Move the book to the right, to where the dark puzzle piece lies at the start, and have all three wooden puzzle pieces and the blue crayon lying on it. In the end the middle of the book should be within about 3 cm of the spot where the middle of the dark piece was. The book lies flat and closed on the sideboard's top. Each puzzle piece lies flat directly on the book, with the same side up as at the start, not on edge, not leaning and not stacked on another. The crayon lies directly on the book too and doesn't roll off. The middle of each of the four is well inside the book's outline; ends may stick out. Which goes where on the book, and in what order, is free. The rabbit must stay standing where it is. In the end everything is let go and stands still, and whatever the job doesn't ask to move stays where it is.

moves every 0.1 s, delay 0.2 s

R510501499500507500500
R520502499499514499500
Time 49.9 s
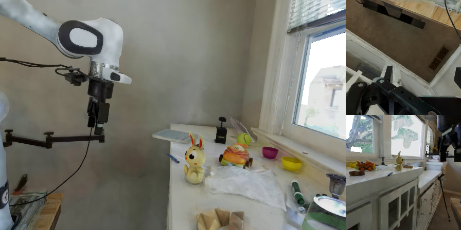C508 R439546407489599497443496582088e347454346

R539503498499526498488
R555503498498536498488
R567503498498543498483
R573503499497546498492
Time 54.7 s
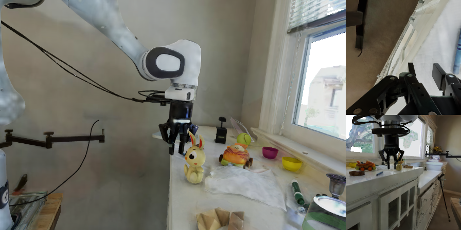C508 R508557406497600499589503546032e404445371

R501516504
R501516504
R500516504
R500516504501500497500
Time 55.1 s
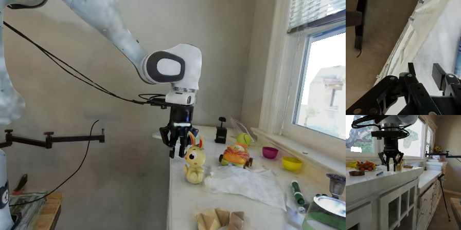C508 R509560406497600499589503546032e406445371

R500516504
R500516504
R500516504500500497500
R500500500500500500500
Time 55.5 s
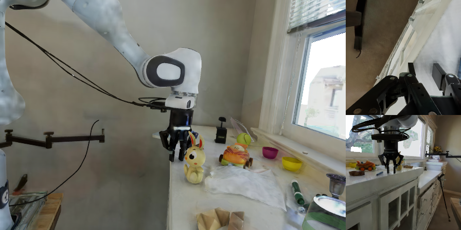C508 R509563406497600499589503546032e407446371

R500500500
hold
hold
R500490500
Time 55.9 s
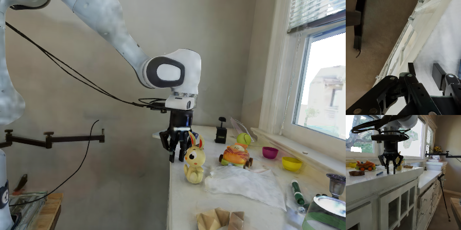C508 R509563406497600499589503546032e407446371

R500480500
R503472504
R505468509
R511475519501500498500
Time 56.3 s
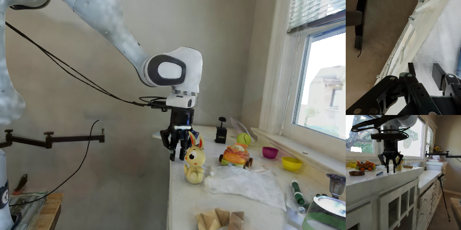C508 R510560406497600499589503546032e407446371

R516484528
R519495532501500498506
R521504533501500499506
R518515526
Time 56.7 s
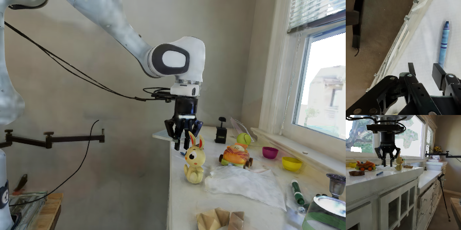C508 R514552411499600499589501546034e408446372

R515522519
R510524512
R508522509
R507518508
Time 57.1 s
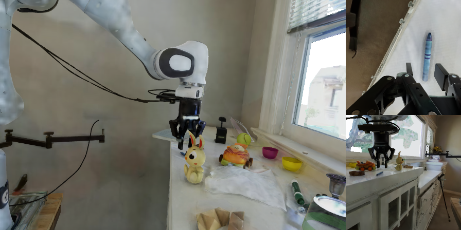C508 R517557416498600499589502546038e413448373

R506515508501500497500
R506512507501500497500
R505510507501500497500
R504508506501500497500
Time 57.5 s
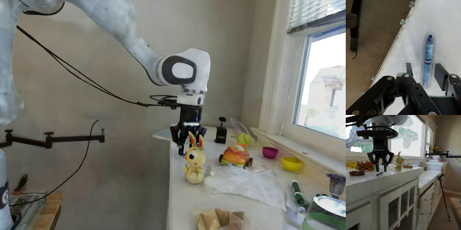C508 R518561416497600499589503546038e416449373

R504506506501500497500
R503505506501500497500
R503504506501500497500
R503504506501500497500
